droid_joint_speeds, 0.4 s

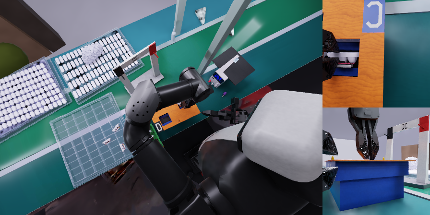R joints 49 -27 1 -108 -84 28 46, 187 -107 113, 66 75 0, 0 0 -100, 20. L joints -94 8 -108 -107 99 73 22, 319 -16 120, 15 -1 -99, -98 12 -15, 7. Camera 227 192 927, 16 -10 -98, -53 -85 0

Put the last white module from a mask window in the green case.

[0.00, 0.00, 0.00, 0.00, 0.00, 0.00, 0.00, 0.78, -0.17, -0.01, -0.02, -0.04, 0.13, -0.04, -0.03, 1.00]
